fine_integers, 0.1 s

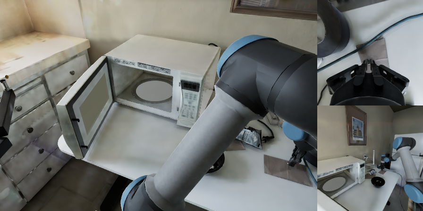R 570 -341 37, 0 -1 -100, -96 28 -1, 10. Camera -129 -6 728, 75 28 -60, 35 -94 1
56954,-34149,3698,18863,-25114,111,1020

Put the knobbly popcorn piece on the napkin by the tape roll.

56856,-34686,3110,18655,-25261,-29,1010
